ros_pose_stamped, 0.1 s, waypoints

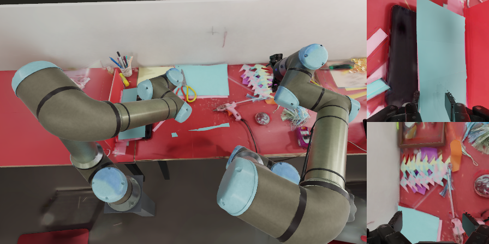R 431 -337 258, 47 3 -88, -88 -6 -47, 88. L 406 250 55, 0 58 -82, 0 82 58, 40. Camera -172 45 1017, 46 0 -89, -3 -100 -1
right_pose: {position: {x: 0.4310, y: -0.3368, z: 0.2580}, orientation: {x: -0.707, y: 0.664, z: -0.168, w: 0.177}}
right_gripper: {position: 0.0876}
left_pose: {position: {x: 0.4064, y: 0.2501, z: 0.0554}, orientation: {x: 0.000, y: -0.953, z: -0.303, w: 0.001}}
left_gripper: {position: 0.0395}

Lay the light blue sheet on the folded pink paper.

right_pose: {position: {x: 0.4312, y: -0.3369, z: 0.2581}, orientation: {x: -0.708, y: 0.663, z: -0.167, w: 0.176}}
left_pose: {position: {x: 0.4070, y: 0.2299, z: 0.0577}, orientation: {x: -0.001, y: -0.952, z: -0.305, w: 0.000}}
left_gripper: {position: 0.0398}
